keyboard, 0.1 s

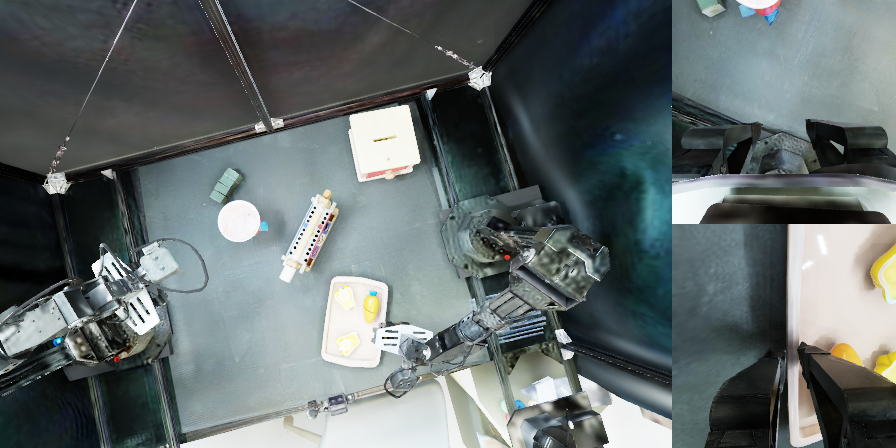R 126 974 -174, -36 93 6, -92 -37 12, 6. L -359 749 -58, 8 99 7, 61 0 -79, 39. Camera 1002, 0 100 9, 100 0 0

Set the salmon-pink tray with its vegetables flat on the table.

R> f3 x6
